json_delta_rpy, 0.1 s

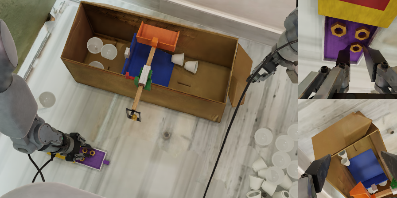R 538 -185 330, -2 19 -98, -91 41 10, 75. L 228 231 16, 10 -42 -90, 97 22 0, 20. Camera 110 -14 1211, 29 9 -95, 30 -95 0

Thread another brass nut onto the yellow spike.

{"right": {"grip": 0.75}, "left": {"position": {"x": 0.8, "y": -0.5, "z": -0.2}, "grip": 0.03}}
